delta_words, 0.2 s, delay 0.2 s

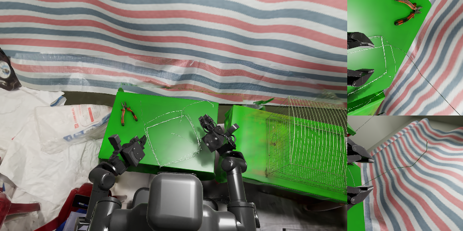R 172 1132 522, -56 -11 82, 60 62 50, 44. L -174 1177 417, 40 44 80, 83 -54 -12, 44. Camera 1340, 1 90 43, 100 -1 0

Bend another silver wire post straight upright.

R right 2 up 19 away 7 tipaway 10 cw 5 tipleft 4 open 1 L right 8 down 19 near 16 tipnear 10 ccw 5 tipright 2 open 1
